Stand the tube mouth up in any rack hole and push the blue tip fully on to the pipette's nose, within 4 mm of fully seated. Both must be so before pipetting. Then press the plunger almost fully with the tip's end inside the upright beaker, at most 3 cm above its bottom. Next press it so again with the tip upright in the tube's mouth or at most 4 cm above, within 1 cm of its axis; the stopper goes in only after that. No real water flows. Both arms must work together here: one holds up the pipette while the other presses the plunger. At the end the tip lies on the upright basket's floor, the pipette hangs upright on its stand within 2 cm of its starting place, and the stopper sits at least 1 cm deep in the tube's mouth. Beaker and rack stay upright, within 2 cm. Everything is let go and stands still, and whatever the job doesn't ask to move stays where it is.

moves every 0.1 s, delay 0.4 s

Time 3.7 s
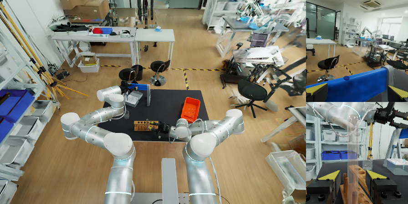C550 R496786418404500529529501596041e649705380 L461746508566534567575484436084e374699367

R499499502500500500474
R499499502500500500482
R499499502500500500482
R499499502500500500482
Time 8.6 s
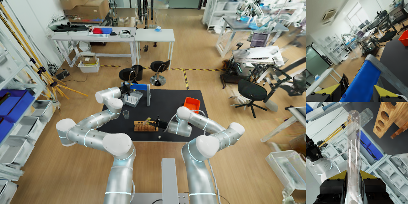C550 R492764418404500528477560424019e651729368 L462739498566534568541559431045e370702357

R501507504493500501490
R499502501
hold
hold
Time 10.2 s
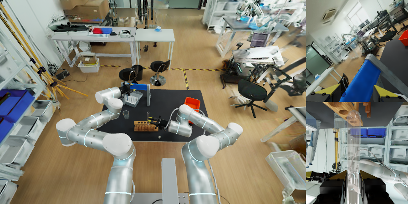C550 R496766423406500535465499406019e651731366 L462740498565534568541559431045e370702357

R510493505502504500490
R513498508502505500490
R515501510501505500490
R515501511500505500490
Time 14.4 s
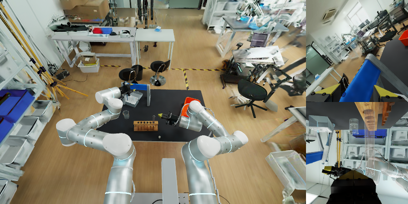C550 R519765434405500532468500405000e654736356 L462740498565534568541559431045e370702357

hold
R499501505499501499500e500495505
R495500521498502497500e497484521
R489500542498503495500e492470542
R480499561498504493500e482457561
R470500572497505491500e470448573
R458501575497505490500e457443577
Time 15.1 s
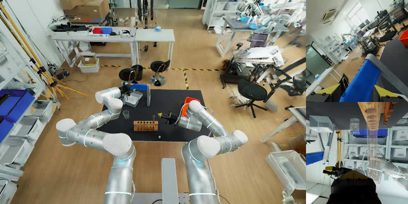C550 R518766437406502533467498406000e652732361 L462740498565534568541559431045e370702357

R447502571498504491500e444445576
R440504564499504492500e434450569
R440512557498505492500e431456559
R445516543498504493500e435465545
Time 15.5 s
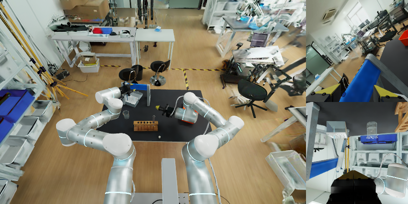C550 R510766465410513541458497409000e643715383 L462740498565534568541559431045e370702357

R453513527500502494500e445475532
R468507514501501496500e463486519
R486504507e483494508
R498503504
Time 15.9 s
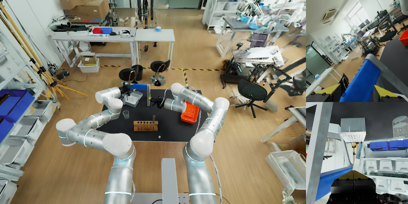C550 R490770489415523547451498413000e623699406 L462740498565534568541559431045e370702357

R501501501
hold
hold
hold
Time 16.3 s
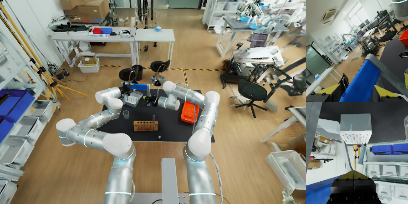C550 R482772493416526548450500413000e612694413 L462740498565534568541559431045e370702357

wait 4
L500503500501501504500e500496502
L499510502505503515500e503481509
L496520505508506529500e507462520
L495529505511510541500e514446530
L488535506513515550500e523435537
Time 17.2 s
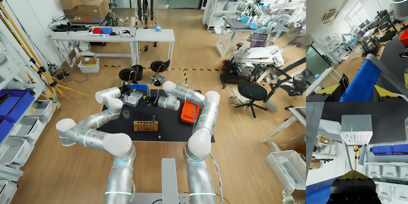C550 R482772493416526548450500413000e612694413 L461740498565535568540560431045e371699358

L484540503513519557500e533430542
L478540500513523561500e544431544
L471539498511527561500e552436545
L467535495509528558500e556446542
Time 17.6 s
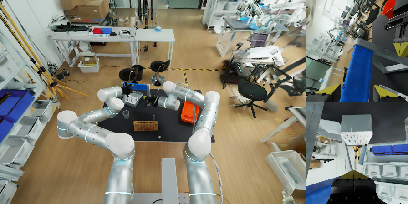C550 R482772493416526548450500413000e612694413 L457749500550553569491582443045e377681367

L471531489505527552500e556457538
L473527488502524544500e551468531
L477520490500519533500e541478523
L481511496500512521500e525489515
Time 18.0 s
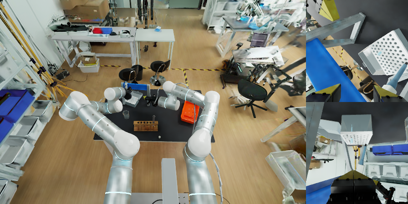C550 R482772493416526548450500413000e612694413 L444761500518569570410540485045e397655382

L490503500500504509500e512496508
L499503500
L505506496
L504504497
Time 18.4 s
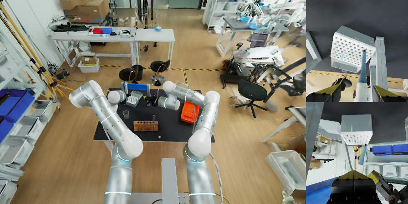C550 R482772493416526548450500413000e612694413 L437767497507572570400502507045e410646390

L502502498
L502501498
L501501499
hold
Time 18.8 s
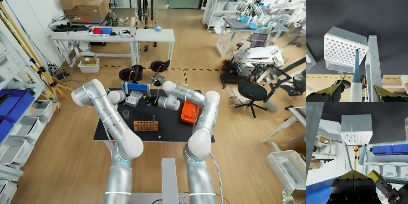C550 R482772493416526548450500413000e612694413 L436767498505572570400500508045e412645391

hold
hold
L501502506
L501503511
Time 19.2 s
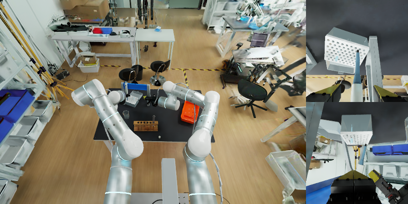C550 R482772493416526548450500413000e612694413 L437768498505572569400500508045e412646392

L501503516501500499500
L501503517e492513503
L501503517
L503504515500500498500
L501504516e494511502
L500501518
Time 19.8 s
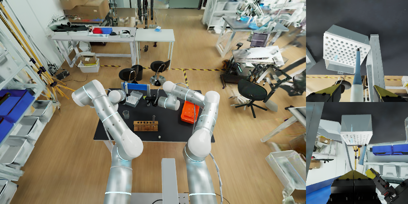C550 R482772493416526548450500413000e612694413 L437769503506572570400501508045e410649393

L499501518
L501502515
L500500509501500501460
L500499504500500501460
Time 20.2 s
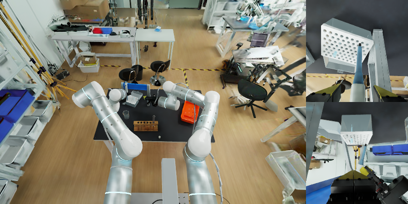C550 R482772493416526548450500413000e612694413 L438772508507572569400503508045e409654395

L500500502500500500469
L499500502500500500479
L499499501500500500479
L499499500500500500479
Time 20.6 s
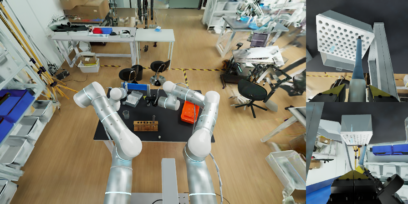C550 R482772493416526548450500413000e612694413 L438772511507572569400502508022e409655396

L499485499
L499470497
L498459484
L499457471
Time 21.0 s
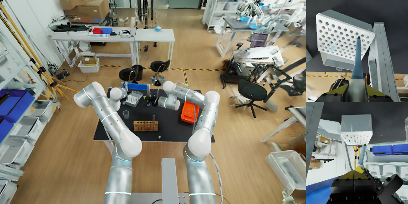C550 R482772493416526548450500413000e612694413 L438772511507572569400502508022e409654395

L500474477
L502488491
L503497499
L502498500
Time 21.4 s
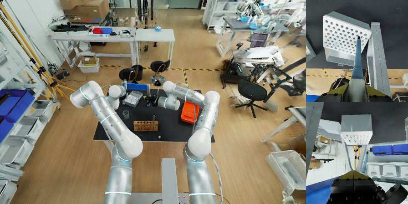C550 R482772493416526548450500413000e612694413 L437759504507572569400501508022e408646388

L500498500
hold
hold
hold
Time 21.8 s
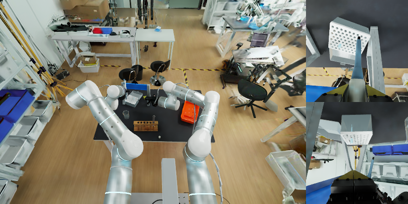C550 R482772493416526548450500413000e612694413 L437758503507572569400502508022e407643385

hold
hold
hold
L503501502501500500490e504501505
